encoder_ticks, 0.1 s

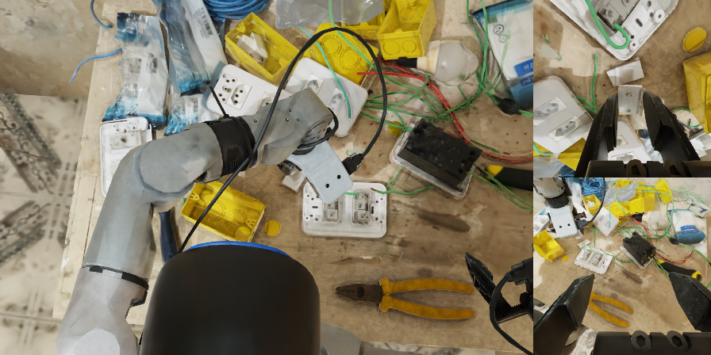R joints 27 -39 -71 -47 35 69 68, 166 -279 203, 75 32 -57, 38 -92 -2, 82. L joints -94 10 -98 35 -10 13 -70, 304 -33 52, 1 3 -100, -68 74 2, 24. Camera 17 -15 883, 30 2 -95, 7 -100 0
2356,1602,1238,1511,2442,2834,2817,82,982,2163,930,2449,1933,2198,1247,24

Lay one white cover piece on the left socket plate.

2356,1602,1238,1511,2442,2834,2817,82,916,2202,973,2381,1896,2231,1201,12
